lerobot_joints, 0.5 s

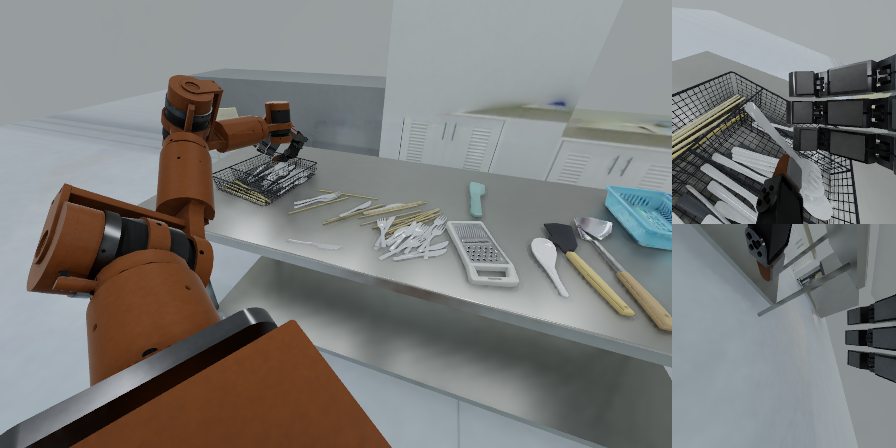R joints 109 -81 -140 -45 -98 95 148, 501 -437 -225, 58 13 -80, -15 99 5, 114, tips -129 -30 147, -227 -163 111, -203 -195 108, -176 -221 95. L joints -48 29 -113 56 -34 -43 130, 507 1049 80, -57 7 -82, -25 93 25, 14, tips -134 69 120, -118 90 116, -86 108 114, -63 132 104. Torso joints 385. Base. Head 53 35. Camera 57 44 513, 50 65 -57, 80 -60 0
{"right_j1.pos": 108.9, "right_j2.pos": -80.5, "right_j3.pos": -140.4, "right_j4.pos": -45.4, "right_j5.pos": -98.3, "right_j6.pos": 94.6, "right_j7.pos": 147.9, "right_grip.pos": 100, "right_thumb_x.pos": -129.2, "right_thumb_y.pos": -29.7, "right_thumb_z.pos": 147.3, "right_index_x.pos": -226.9, "right_index_y.pos": -162.6, "right_index_z.pos": 110.9, "right_middle_x.pos": -203.4, "right_middle_y.pos": -194.7, "right_middle_z.pos": 108.4, "right_ring_x.pos": -176.2, "right_ring_y.pos": -221.0, "right_ring_z.pos": 95.3, "left_j1.pos": -48.4, "left_j2.pos": 29.1, "left_j3.pos": -112.6, "left_j4.pos": 55.8, "left_j5.pos": -34.3, "left_j6.pos": -43.2, "left_j7.pos": 129.9, "left_grip.pos": 11, "left_thumb_x.pos": -133.6, "left_thumb_y.pos": 69.0, "left_thumb_z.pos": 119.5, "left_index_x.pos": -117.8, "left_index_y.pos": 89.7, "left_index_z.pos": 116.2, "left_middle_x.pos": -86.5, "left_middle_y.pos": 107.7, "left_middle_z.pos": 113.9, "left_ring_x.pos": -63.0, "left_ring_y.pos": 131.5, "left_ring_z.pos": 103.9, "t1.pos": 385.0, "forward.pos": 0.0, "left.pos": 0.0, "turn_left.pos": 0.0, "pan.pos": 52.9, "tilt.pos": 34.6}

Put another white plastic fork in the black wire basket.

{"right_j1.pos": 108.9, "right_j2.pos": -80.5, "right_j3.pos": -140.4, "right_j4.pos": -45.4, "right_j5.pos": -98.3, "right_j6.pos": 94.6, "right_j7.pos": 147.9, "right_grip.pos": 100, "right_thumb_x.pos": -129.0, "right_thumb_y.pos": -29.9, "right_thumb_z.pos": 147.3, "right_index_x.pos": -226.6, "right_index_y.pos": -162.5, "right_index_z.pos": 111.2, "right_middle_x.pos": -203.0, "right_middle_y.pos": -194.4, "right_middle_z.pos": 108.8, "right_ring_x.pos": -175.3, "right_ring_y.pos": -220.4, "right_ring_z.pos": 96.1, "left_j1.pos": -47.5, "left_j2.pos": 29.1, "left_j3.pos": -112.9, "left_j4.pos": 55.8, "left_j5.pos": -33.9, "left_j6.pos": -43.2, "left_j7.pos": 129.1, "left_grip.pos": 21, "left_thumb_x.pos": -133.4, "left_thumb_y.pos": 65.9, "left_thumb_z.pos": 122.9, "left_index_x.pos": -123.7, "left_index_y.pos": 96.2, "left_index_z.pos": 122.0, "left_middle_x.pos": -98.9, "left_middle_y.pos": 121.4, "left_middle_z.pos": 121.3, "left_ring_x.pos": -74.8, "left_ring_y.pos": 145.2, "left_ring_z.pos": 109.9, "t1.pos": 385.0, "forward.pos": 0.0, "left.pos": 0.0, "turn_left.pos": 0.0, "pan.pos": 52.8, "tilt.pos": 34.7}
